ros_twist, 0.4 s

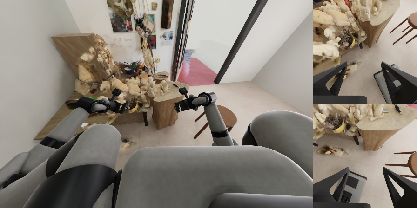R 486 -120 248, 55 21 -81, 34 -94 0, 89. L 488 301 249, 61 -28 -74, -42 -91 -1, 89. Base. Camera 63 60 709, 70 -1 -72, -1 -100 0

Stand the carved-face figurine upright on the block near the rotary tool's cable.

right_twist: {linear: {x: 0.000, y: 0.000, z: 0.000}, angular: {x: 0.00, y: 0.00, z: 0.00}}
right_gripper: {position: 0.089}
left_twist: {linear: {x: 0.000, y: 0.000, z: 0.000}, angular: {x: 0.00, y: 0.00, z: 0.00}}
left_gripper: {position: 0.089}
cmd_vel: {linear: {x: 0.046, y: -0.016}, angular: {z: 0.017}}
